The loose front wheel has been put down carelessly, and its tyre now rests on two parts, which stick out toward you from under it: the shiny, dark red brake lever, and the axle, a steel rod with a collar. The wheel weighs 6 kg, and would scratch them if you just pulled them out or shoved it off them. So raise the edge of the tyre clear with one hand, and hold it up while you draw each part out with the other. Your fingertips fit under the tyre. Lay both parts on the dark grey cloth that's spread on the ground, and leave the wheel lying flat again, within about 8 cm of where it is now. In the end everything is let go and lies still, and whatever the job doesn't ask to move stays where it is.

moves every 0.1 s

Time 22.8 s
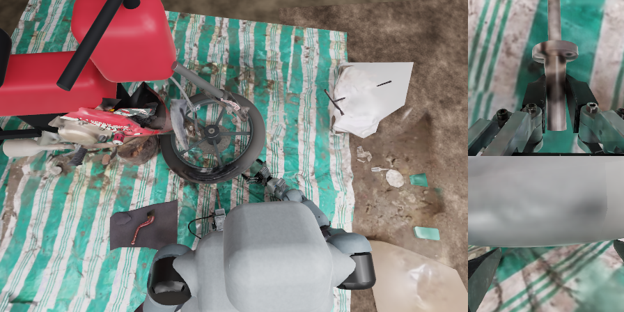C571 R506851360428524565568507573101e586770253 L476861297492589546598499518017e428757201

R489463523508501506500
R489471523507501505500 L487497496
R490480521505501504500 L474494492
R491484521505502503500 L456491488
R491484521505501503500 L448488485
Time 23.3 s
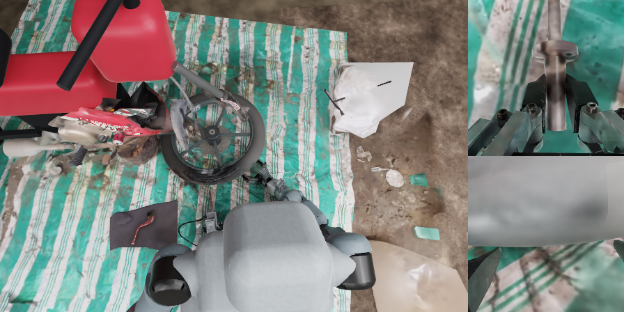C571 R506857359429526565569507572101e585770254 L464859293493589546598499518017e419750197

R492484520505501503500 L441489483
R494484519505501502500 L441491483
R495486517504501502500 L439494483e469460489
R495488515504501502500 L439497482e473460491
R497495513502501500500 L437500481
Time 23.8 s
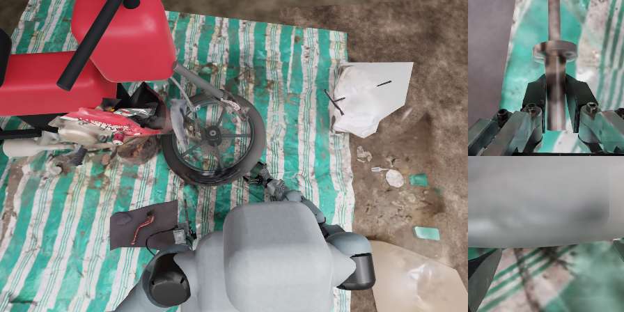C571 R508861359430529565569506572101e583770257 L434856282493588546598498518017e401730192

R498498511501501499500 L436501481
R498499509502500499500 L443507483
R498501508502500499500 L451513484
R497501507502500498500 L467517489
R497500508503500498500e500498512 L478520494e506508498
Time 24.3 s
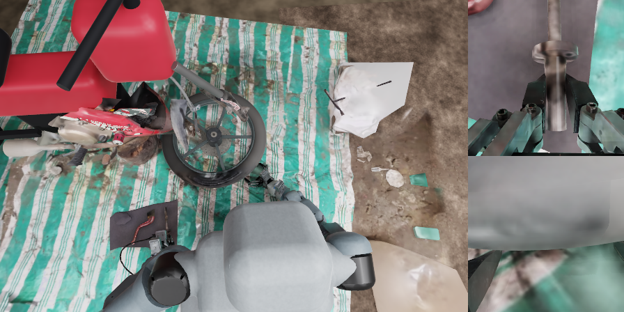C571 R509867359431533564569502572102e583770258 L412861274493589546598499517017e393720193

R502501502e505498507 L491512500e507509497
R509502493501499498500 L495504501
R517501486 L497500503
R518500481 L499500503
R510499489 L499500503
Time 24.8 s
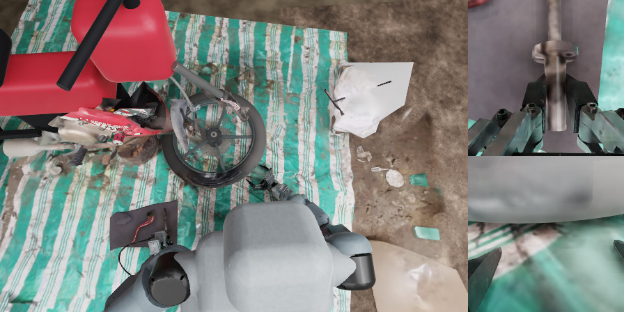C571 R515867354432534564568500573102e588769257 L411863274493589546598499518017e395721193

R502499498 L499500502
R498497503
R499498502
R499498502
R499499502
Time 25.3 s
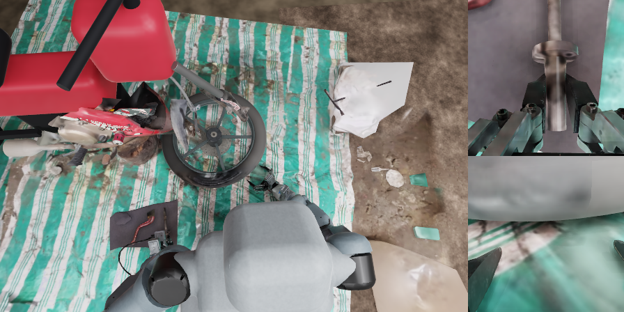C571 R516867354431534564569500573102e590769255 L411863274492589546598499518017e395721193

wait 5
R507494494 L500500500500500500521
R513487488 L500500500500500500521
R519476481 L500488497500500500518
R518466480 L501477494500500500506
R513466484 L502461490499500500510
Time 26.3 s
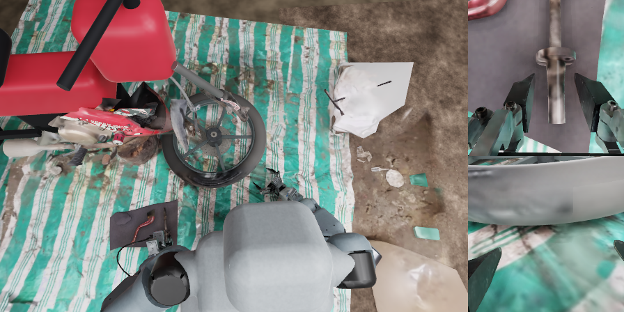C571 R524857347432535565569500572102e601765246 L410856273492588546598499519038e393716192

R508472487 L503450488499500500509
R503484492 L505453490500501500511
R501495496 L506463490499501499506
Re497502496 L503481493
Re497502497 L501494497e502494496
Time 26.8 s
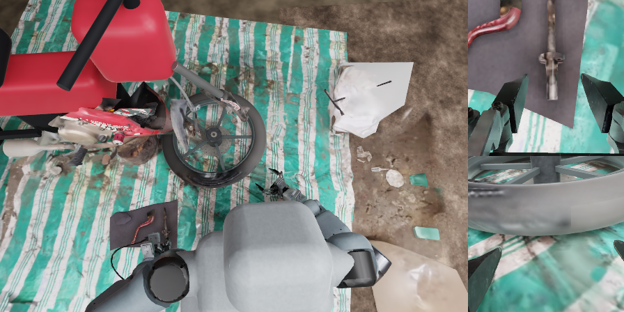C571 R525852345432534565569500573102e606762241 L411839270493589546598499518049e387699193

L500500497e503500495
R499501498 L501501497
L501501497
L501501497
L501500498
L501500498
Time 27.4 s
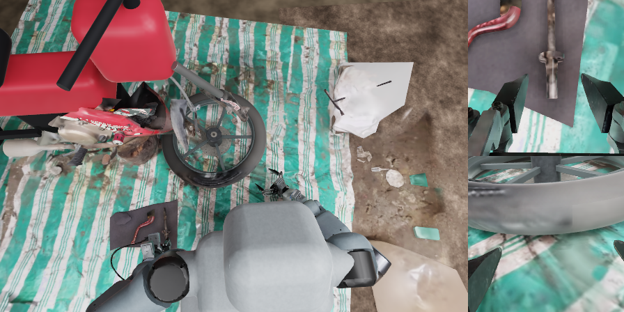C571 R525852345432534565569500573102e606762241 L412839270493589546598499518049e387699192

hold
hold
hold
hold
hold
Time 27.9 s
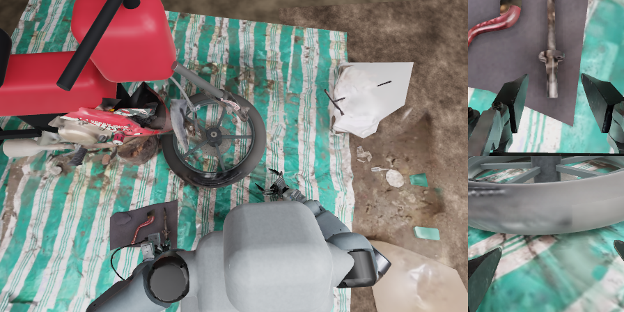C571 R525852345432534565569500573102e606762241 L412839270493589545598499518049e387699192

hold
hold
hold
hold
hold
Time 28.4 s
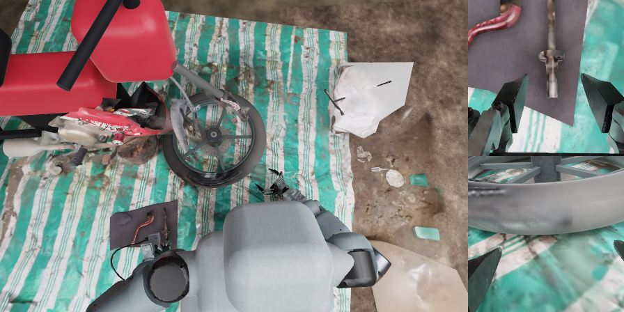C571 R525852345432534565569500573102e606762241 L412839270493589545598499518049e387699192

hold
hold
hold
hold
hold
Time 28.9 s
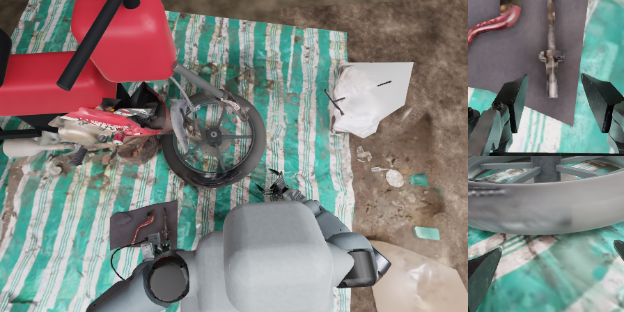C571 R525852345432534565569500573102e606762241 L412839270493589545598499518049e387699192

done
